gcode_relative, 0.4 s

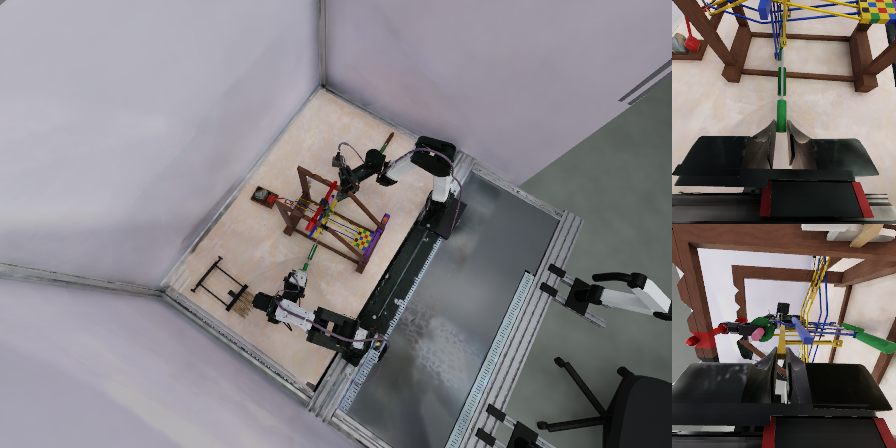R 351 -74 176, 43 90 2, 4 0 -100, 12. L 316 228 79, 18 -91 -37, -98 -18 -4, 15. Camera 128 300 1298, 15 -24 -96, -84 -54 1

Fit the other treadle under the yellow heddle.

T1 G91 G1 X0.8 Y-0.2 Z0.6 A0.0 B-0.1 C-0.2 S0.0
T2 G91 G1 X7.5 Y-7.0 Z0.8 A0.1 B0.0 C-2.0 S0.0
